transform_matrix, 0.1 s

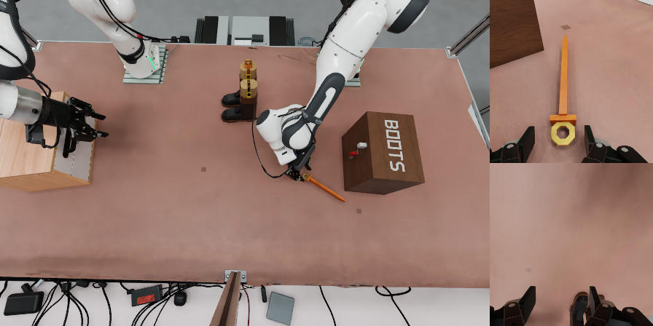R 489 -453 286, -19 44 -88, -94 -33 4, 66. L 572 295 22, 39 59 -70, 82 -57 -1, 60. Camera 836 32 936, -32 -1 -95, -2 100 0
right matrix: 0.271 -0.944 -0.187 0.489 -0.837 -0.328 0.438 -0.453 -0.475 0.038 -0.879 0.286; gripper: 0.066
left matrix: 0.405 0.825 0.394 0.572 0.575 -0.565 0.592 0.295 0.711 -0.013 -0.703 0.022; gripper: 0.060

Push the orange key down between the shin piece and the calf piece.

right matrix: 0.270 -0.945 -0.186 0.489 -0.838 -0.326 0.438 -0.453 -0.475 0.037 -0.879 0.286
left matrix: 0.401 0.828 0.391 0.575 0.585 -0.560 0.586 0.294 0.704 -0.006 -0.710 0.018; gripper: 0.059
